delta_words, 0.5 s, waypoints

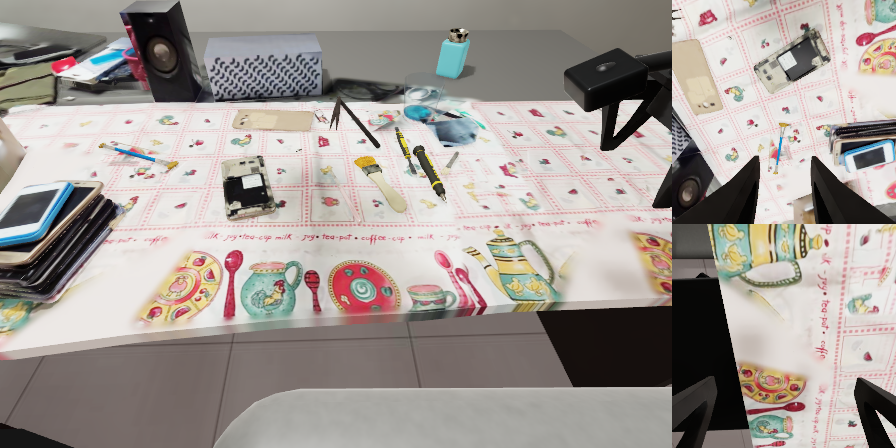R 307 201 274, 2 100 2, 0 -2 100, 89. L -135 41 416, 0 100 0, -25 0 -97, 32. Base. Camera 340, 0 72 69, 100 0 0

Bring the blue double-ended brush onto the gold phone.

L right 0 tipaway 0 close 1 B525500500
